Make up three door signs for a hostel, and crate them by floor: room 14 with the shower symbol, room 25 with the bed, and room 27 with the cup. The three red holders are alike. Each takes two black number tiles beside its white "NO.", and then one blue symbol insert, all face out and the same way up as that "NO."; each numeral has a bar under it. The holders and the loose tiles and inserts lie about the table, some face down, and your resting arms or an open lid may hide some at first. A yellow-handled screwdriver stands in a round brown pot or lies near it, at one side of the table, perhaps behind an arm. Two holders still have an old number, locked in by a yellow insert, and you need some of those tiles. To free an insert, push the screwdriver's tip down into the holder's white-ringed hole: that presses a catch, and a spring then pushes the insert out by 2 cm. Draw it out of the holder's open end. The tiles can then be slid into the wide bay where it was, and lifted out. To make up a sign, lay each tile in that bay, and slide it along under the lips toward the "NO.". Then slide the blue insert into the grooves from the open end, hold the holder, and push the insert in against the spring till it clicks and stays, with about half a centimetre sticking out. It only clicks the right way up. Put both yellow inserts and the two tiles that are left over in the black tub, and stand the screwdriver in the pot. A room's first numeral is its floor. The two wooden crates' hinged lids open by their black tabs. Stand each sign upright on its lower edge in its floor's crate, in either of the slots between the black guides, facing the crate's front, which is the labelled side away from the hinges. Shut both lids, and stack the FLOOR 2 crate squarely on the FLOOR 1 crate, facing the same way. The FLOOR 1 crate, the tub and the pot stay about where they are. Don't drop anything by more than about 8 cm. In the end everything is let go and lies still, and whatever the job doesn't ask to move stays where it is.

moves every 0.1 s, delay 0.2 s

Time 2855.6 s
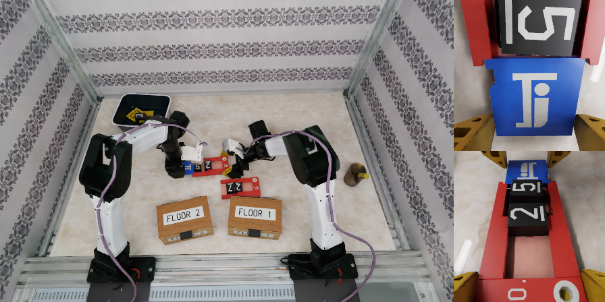C556 R490718377412547492491500600070 L451718374505600500508500400056

L504502500
L507501500
L506501500
L508501500
L508501500
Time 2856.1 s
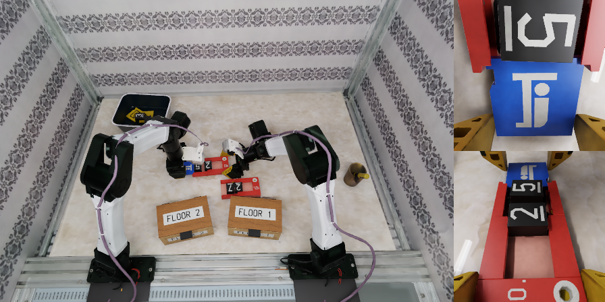C556 R490718377412547492491500600070 L452718374505600500508500400056

L506501501
L504501500
hold
hold
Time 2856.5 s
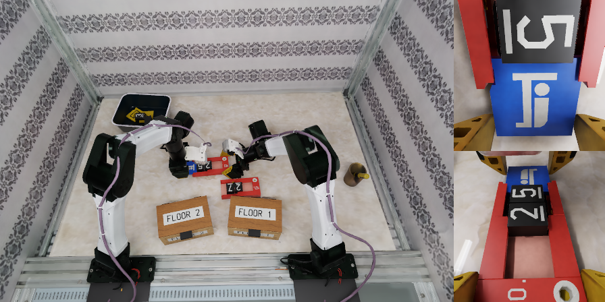C556 R490718377412547492491500600070 L455718374505600500507500400056

hold
L505501500499499501500
L509500500499500502500
L513500500
L513500500500500503500
L507500500
